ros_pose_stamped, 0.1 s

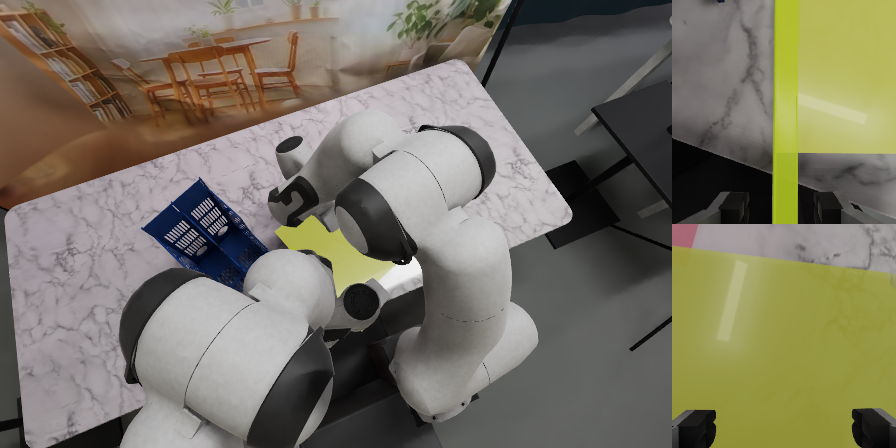R 446 -118 34, -36 -10 -93, -89 -25 37, 76. L 154 -94 28, 0 1 -100, 34 -94 -1, 36. Camera 81 -16 986, 33 -14 -93, -38 -92 0
right_pose: {position: {x: 0.4462, y: -0.1180, z: 0.0339}, orientation: {x: 0.782, y: -0.593, z: -0.116, w: 0.151}}
right_gripper: {position: 0.0760}
left_pose: {position: {x: 0.1545, y: -0.0943, z: 0.0280}, orientation: {x: -0.985, y: -0.172, z: -0.003, w: 0.005}}
left_gripper: {position: 0.0360}

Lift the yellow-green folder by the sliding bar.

right_pose: {position: {x: 0.4431, y: -0.1219, z: 0.0219}, orientation: {x: 0.785, y: -0.589, z: -0.116, w: 0.154}}
right_gripper: {position: 0.0780}
left_pose: {position: {x: 0.1535, y: -0.0971, z: 0.0184}, orientation: {x: -0.986, y: -0.167, z: -0.001, w: -0.001}}
left_gripper: {position: 0.0361}
